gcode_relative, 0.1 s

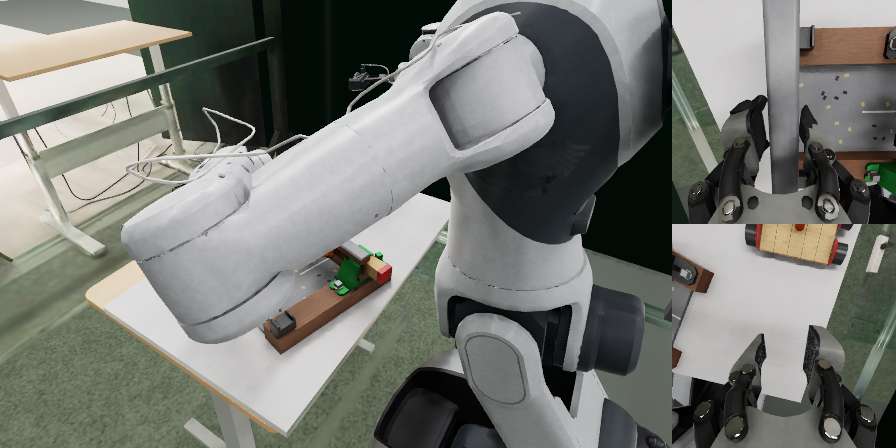R 390 -285 216, 48 13 -87, 26 -97 0, 40. L 425 245 148, 47 -13 -87, -26 -96 0, 30. Camera -114 660 698, 44 -67 -60, -83 -55 0

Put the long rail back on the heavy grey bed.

T1 G91 G1 X0.0 Y0.0 Z0.0 A0.0 B0.0 C0.0 S40.8
T2 G91 G1 X-5.0 Y-1.5 Z0.0 A0.0 B0.0 C0.0 S0.0
